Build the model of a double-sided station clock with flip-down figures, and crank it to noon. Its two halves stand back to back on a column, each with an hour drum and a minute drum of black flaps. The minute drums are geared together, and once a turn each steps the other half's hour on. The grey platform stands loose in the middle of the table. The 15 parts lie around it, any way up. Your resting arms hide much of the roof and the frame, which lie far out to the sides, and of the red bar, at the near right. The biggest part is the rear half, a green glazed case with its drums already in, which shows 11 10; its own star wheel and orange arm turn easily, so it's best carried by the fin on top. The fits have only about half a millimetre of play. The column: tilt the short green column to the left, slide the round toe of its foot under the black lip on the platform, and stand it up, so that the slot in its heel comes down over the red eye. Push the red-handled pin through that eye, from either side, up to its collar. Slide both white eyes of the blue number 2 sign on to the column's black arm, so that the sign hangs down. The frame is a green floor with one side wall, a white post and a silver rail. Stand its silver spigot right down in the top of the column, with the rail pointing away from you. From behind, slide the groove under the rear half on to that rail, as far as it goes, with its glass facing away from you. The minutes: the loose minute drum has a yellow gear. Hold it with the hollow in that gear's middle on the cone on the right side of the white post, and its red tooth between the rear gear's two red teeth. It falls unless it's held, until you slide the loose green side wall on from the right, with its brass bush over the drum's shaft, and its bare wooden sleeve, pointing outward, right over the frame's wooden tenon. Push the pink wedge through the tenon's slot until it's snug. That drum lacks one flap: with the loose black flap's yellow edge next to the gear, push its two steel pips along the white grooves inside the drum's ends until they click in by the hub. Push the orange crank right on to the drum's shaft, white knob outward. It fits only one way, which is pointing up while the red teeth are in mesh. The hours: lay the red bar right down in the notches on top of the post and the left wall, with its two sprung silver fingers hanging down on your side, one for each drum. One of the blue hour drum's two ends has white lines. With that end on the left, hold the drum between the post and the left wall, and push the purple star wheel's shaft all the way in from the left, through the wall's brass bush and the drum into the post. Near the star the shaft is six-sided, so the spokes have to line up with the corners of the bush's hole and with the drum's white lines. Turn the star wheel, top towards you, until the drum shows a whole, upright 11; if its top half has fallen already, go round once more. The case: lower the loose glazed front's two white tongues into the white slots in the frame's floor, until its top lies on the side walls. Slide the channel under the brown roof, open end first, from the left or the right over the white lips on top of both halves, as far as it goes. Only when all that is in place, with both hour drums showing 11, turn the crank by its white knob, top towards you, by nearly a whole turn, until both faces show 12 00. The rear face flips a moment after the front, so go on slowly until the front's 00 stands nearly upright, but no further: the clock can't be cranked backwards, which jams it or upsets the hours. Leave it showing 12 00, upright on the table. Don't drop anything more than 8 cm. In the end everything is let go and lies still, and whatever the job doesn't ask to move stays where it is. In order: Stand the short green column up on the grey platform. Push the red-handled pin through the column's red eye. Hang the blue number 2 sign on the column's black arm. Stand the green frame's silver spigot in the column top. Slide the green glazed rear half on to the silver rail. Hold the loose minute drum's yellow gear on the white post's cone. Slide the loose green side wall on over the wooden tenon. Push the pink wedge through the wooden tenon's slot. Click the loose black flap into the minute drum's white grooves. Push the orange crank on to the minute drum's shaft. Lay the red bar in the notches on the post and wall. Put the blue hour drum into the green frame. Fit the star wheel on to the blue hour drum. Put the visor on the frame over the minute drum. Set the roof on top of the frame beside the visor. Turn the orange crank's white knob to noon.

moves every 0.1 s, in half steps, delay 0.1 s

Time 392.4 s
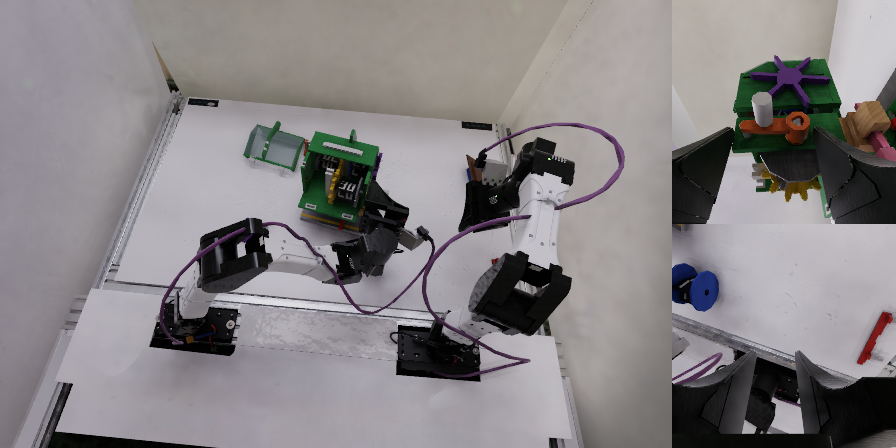C562 R584688348472593525596527508038 L530681369530505595499600495077

R580570478485498476500 L485500454
R580574478483498477500 L485506471
R583574477482500479500 L489508483
R581574476482500479500 L494508494
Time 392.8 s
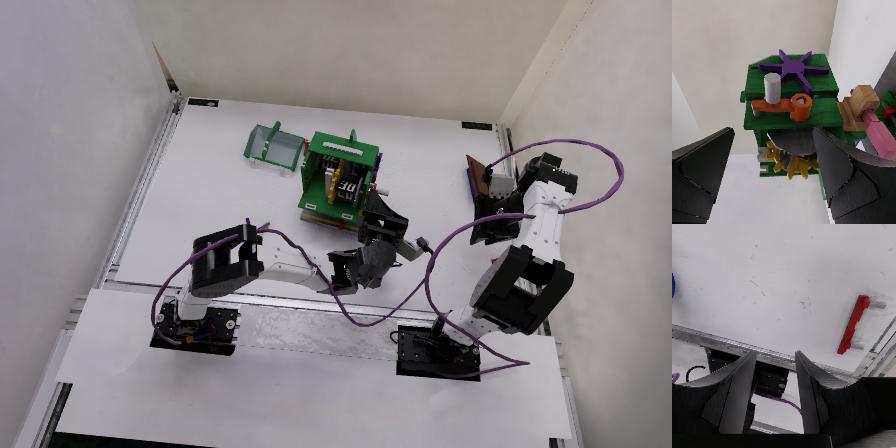C562 R594697344480596519598519505038 L529679362531504595500600496077

R582574474482500479500 L493498495492502499500
R582574474482498479500 L492488493486506493500
R582572474482498479500 L492480493481510489500
R582572472480498478500 L495474492478514484500
